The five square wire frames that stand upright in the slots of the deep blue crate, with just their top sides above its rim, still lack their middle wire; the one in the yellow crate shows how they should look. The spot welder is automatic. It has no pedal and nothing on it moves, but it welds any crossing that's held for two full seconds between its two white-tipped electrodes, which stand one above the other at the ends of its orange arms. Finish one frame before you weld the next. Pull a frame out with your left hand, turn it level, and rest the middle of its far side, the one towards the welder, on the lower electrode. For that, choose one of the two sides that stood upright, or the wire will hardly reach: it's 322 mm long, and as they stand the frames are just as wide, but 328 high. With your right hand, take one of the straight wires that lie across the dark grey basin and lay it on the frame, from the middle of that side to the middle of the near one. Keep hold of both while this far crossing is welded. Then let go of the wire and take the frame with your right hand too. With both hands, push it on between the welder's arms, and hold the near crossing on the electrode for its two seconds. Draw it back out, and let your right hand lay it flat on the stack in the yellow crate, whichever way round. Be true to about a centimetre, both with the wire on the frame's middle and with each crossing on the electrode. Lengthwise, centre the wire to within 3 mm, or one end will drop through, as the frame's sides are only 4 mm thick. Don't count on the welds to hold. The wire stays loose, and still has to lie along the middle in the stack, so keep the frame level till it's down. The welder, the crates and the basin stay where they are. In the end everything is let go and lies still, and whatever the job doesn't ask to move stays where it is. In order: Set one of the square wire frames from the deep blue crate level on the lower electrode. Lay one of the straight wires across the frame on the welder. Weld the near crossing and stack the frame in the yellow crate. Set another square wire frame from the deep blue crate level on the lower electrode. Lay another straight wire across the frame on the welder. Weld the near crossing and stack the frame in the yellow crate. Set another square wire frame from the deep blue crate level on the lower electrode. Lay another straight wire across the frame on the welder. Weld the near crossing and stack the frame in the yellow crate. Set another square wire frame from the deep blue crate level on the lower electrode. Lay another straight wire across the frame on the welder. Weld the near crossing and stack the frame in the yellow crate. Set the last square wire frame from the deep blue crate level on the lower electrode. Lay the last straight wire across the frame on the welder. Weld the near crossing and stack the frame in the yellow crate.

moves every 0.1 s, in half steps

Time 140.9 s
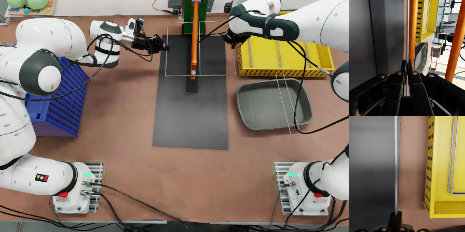C571 R560712418505600497600494498004e614608321 L482716420591542501542409501006e390616329

R425532524500494512496 L532490501500508496494
R415536534500494514496 L524486509500506500494
R405542544500492518496 L514482516500506502494
R397544546500492518496 L506486518
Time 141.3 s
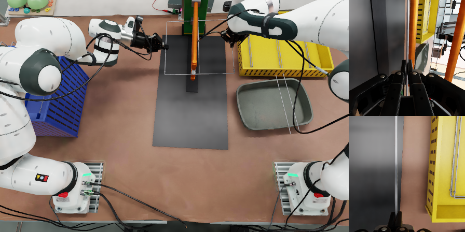C571 R559713421504600498600496499004e613610322 L480715422590544502544410501006e389616329

R391548544500494516496 L502490518500506502494
R393550536498494516496 L504496512
R397550530498496514496 L508500506500506498494
R408548520498496512496 L518504498500508496494
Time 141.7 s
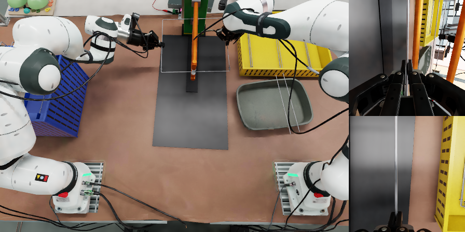C571 R554715426502600499600498500004e611615326 L475716425589546503546411501006e389616329

R418548512498496512496 L528508495500508494494
R426544506496498510496 L536506491498510494494
R430540504496498510496 L540502489500510492494
R430536504498498510496 L540498491500510492494
